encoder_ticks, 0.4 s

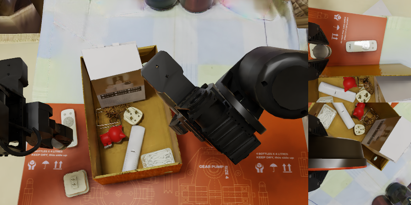R joints -100 -42 90 -124 -153 50 -75, 381 -60 233, 39 9 -92, 68 -70 22, 57. L joints -102 80 -103 -131 171 28 80, 326 233 164, 2 -5 -100, 14 -99 5, 30. Camera 152 -5 851, 36 3 -93, 2 -100 -3
910,1572,3069,639,310,2620,1193,57,891,2957,879,553,3996,2369,2956,30

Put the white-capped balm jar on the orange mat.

835,1838,3169,819,93,2314,1047,16,990,2962,802,587,3819,2358,2823,0
